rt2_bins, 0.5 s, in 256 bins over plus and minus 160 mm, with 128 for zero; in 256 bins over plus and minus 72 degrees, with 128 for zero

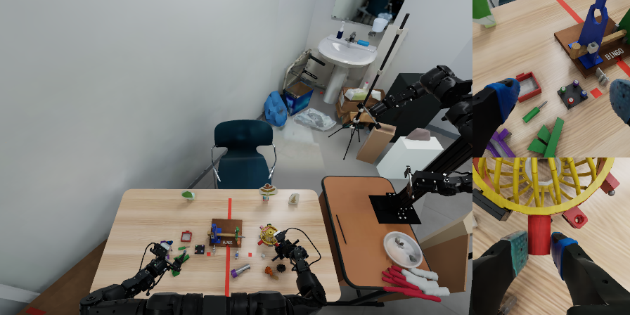R 311 -274 52, 44 28 -85, 56 -83 1, 15. L 271 205 194, 76 -47 -44, -53 -85 0, 74. Camera -68 -62 1273, 62 0 -78, -1 -100 -1

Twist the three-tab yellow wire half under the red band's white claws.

0 129 129 128 128 127 129 255 128 128 128 128 128 128 49
